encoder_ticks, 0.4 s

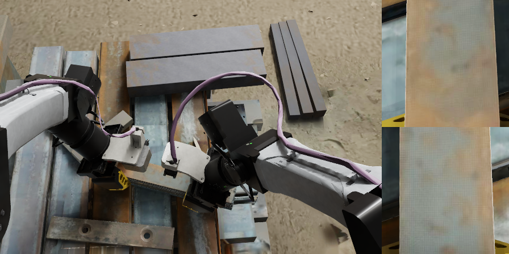R joints 33 117 71 -23 -21 -38, 333 10 14, 9 49 -87, 97 -24 -4, 39. L joints -9 126 86 -55 33 96, 364 134 14, -16 -52 -84, -97 24 3, 39. Camera 48 9 735, 50 1 -86, 1 -100 0
2425,3375,2858,1788,1804,1615,39,1949,3479,3025,1419,2421,3145,39

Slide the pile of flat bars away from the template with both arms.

2424,3378,2861,1791,1802,1611,33,1950,3479,3026,1422,2421,3143,33
